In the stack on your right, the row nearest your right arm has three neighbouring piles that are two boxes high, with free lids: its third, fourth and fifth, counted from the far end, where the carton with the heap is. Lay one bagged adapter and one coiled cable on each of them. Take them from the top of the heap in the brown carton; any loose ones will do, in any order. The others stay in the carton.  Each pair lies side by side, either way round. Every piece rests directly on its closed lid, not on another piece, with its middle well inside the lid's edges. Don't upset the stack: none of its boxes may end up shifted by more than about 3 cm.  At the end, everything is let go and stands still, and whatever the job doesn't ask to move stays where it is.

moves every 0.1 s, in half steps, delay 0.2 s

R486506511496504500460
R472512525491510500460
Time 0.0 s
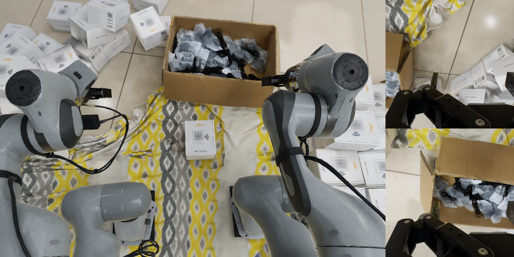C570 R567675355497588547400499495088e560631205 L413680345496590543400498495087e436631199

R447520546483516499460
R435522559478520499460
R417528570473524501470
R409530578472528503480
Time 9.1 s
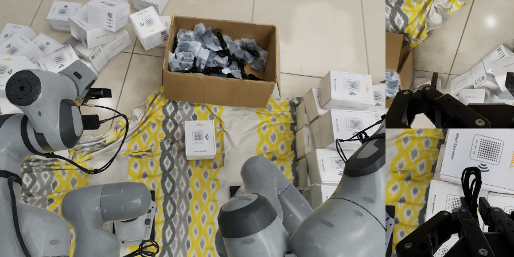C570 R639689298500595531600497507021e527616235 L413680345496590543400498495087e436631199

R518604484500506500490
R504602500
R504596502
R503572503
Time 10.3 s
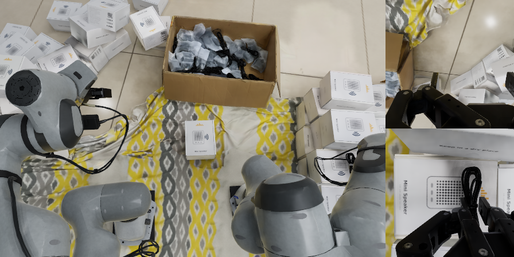C570 R643723293503595530600497500021e539610241 L413680345496590543400498495087e436631199

R497500503502500501512
hold
hold
hold
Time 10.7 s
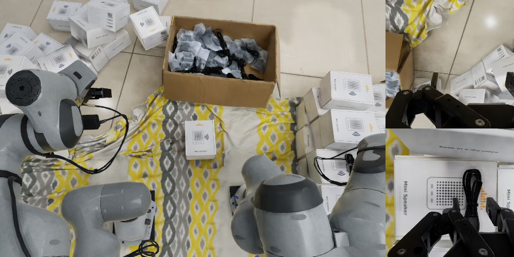C570 R643723293503595531600497500041e538610241 L413680345496590543400498495087e436631199

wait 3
R500474500
R500448500
R497408501
R496390500
R475382522498490499536
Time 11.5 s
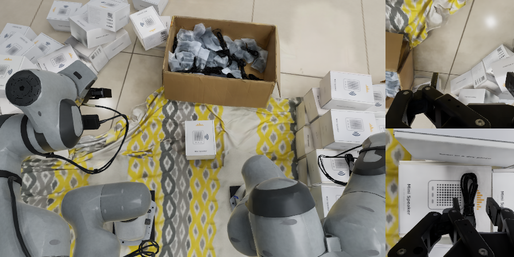C570 R643713294503595532600497500041e534613239 L413680345496590543400498495087e436631199

R457386542498482499536
R429424576498474499533
R416456592499468502524
R404488600499464502514
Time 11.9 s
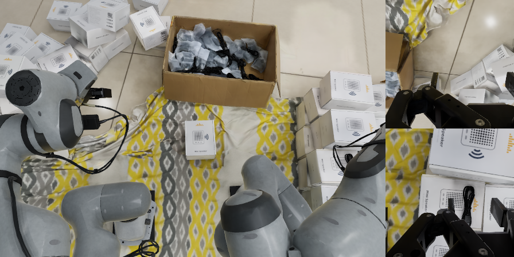C570 R635691303500595532599496512062e526617234 L413680345496590543400498495087e436631199

R403494595500466500505
R397500590501466498500
R394506587501464498500
R392512586500464500500
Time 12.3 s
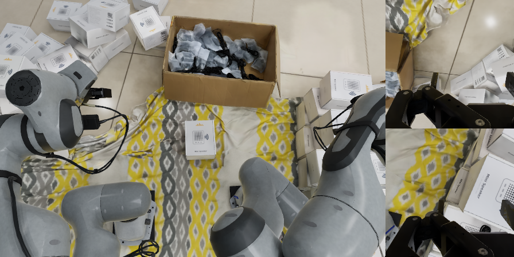C570 R614689323491595530592496538076e527620228 L413680345496590543400498495087e436631199

R393514584502466501500
R394516587503466499500
R395516585501464498500
R392516586500464500500
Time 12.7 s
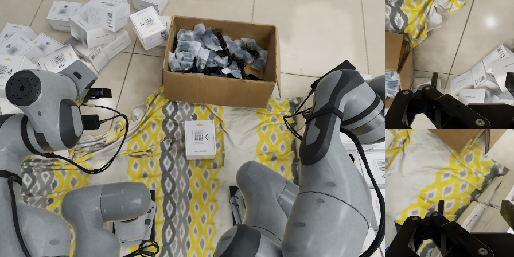C570 R591691340483594528579496561076e533620225 L413680345496590543400498495087e436631199

R394516587500466500500
R394516587502466501500
R391516588500464500500
R393516588500464500500
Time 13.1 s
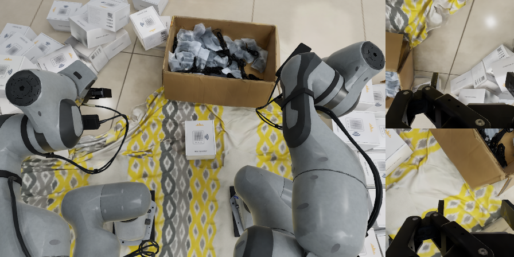C570 R568694357477594523560495580076e542614232 L413680345496590543400498495087e436631199

R395514589500464500500
R393516588502466501500
R391514588502466501500
R391516588500464500500
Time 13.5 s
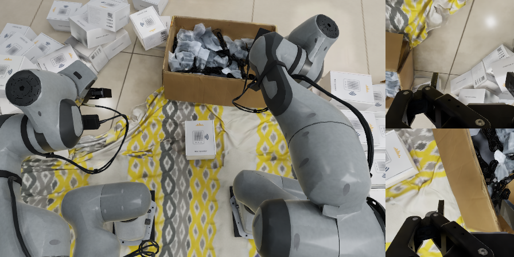C570 R545697374471594517537495593076e549607249 L413680345496590543400498495087e436631199

R391516588499464502500
R393516588499464502500
R393516588500464500500
R391516588500464500500
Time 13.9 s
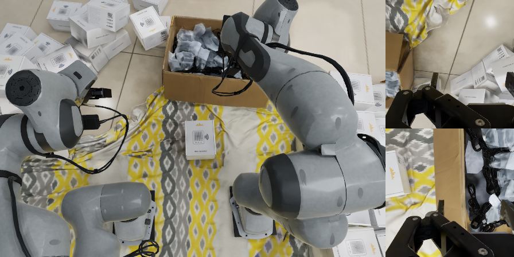C570 R522700391467594509511495599076e552605271 L413680345496590543400498495087e436631199

R391516588500464500500
R395526585500466500500
R396534583500466500500
R409558567500472500500
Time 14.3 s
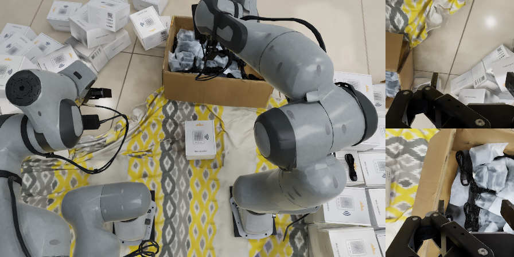C570 R502703406466594502488494599076e552609293 L413680345496590543400498495087e436631199

R423574556498478499500
R453590527500488500500
R473594512
R494576499
